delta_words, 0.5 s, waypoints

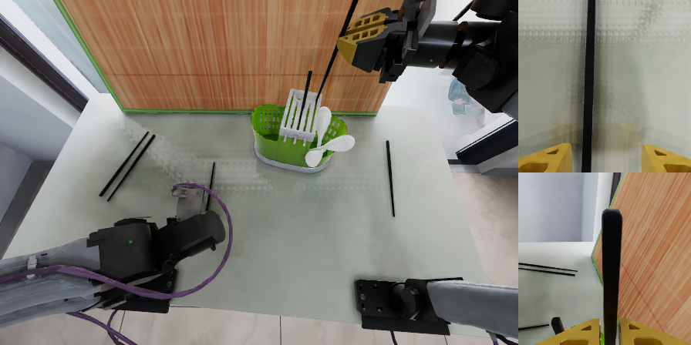R 130 208 320, -95 10 31, 30 -11 95, 6. L -150 514 102, 10 86 50, 99 -10 -3, 34. Camera 551, -3 91 41, 100 3 0

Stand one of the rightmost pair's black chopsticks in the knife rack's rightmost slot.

R left 3 down 15 away 7 tipnear 2 close 6 L right 0 open 1
